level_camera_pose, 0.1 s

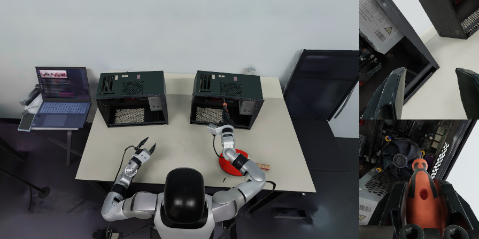R 230 813 605, 6 5 100, -31 -95 6, 22. L -135 923 500, 52 0 86, 70 57 -43, 45. Camera 1047, 1 82 57, 100 -1 0
R558703401506505600469405506022 L466731375552500586570557457045

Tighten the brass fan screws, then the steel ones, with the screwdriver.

R559701403509502600442419507000
